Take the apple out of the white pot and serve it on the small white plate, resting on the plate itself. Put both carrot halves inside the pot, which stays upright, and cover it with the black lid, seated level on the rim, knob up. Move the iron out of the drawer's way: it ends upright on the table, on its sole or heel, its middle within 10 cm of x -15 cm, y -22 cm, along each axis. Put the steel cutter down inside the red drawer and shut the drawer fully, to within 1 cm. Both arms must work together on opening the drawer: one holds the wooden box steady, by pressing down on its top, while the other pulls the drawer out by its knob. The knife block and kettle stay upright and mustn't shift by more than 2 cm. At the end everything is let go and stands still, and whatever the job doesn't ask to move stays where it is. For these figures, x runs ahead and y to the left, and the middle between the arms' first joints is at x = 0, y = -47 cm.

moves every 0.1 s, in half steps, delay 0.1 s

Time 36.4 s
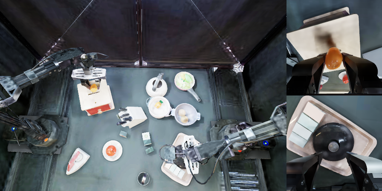C568 R547718262499600502502502400047 L441698340504598482400504498026

L564488490503516495490
L563490492502514494490
L572492490503514492490
L584490486504518491490
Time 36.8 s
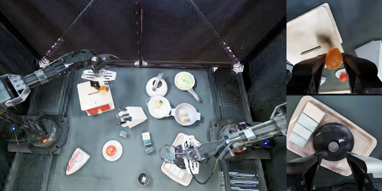C568 R547718262499600502502502400047 L453697337505598483401506508026

L568490488503514492490
L568492492503514492490
L573492491503516492490
L584492489504520491490
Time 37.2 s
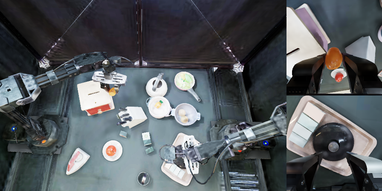C568 R547718262499600502502502400047 L465698334506598483402509518026

L567492487504516493490
L567494487504516493490
L573494491504516491490
L583496488504518491490
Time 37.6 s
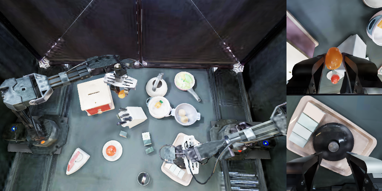C568 R547718262499600502502502400047 L477699331507598484405512528026

L566494491503514492490
L565496489503516492490
L574498490504516491490
L584500486504518491490
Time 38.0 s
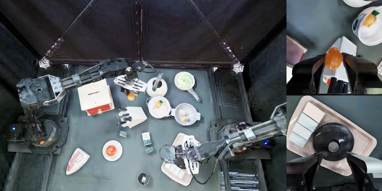C568 R547718262499600502502502400047 L489701329508598484408514538026

L564496487504516491490
L564496487504516491490
L573498489502516489490
L583500488502518489490
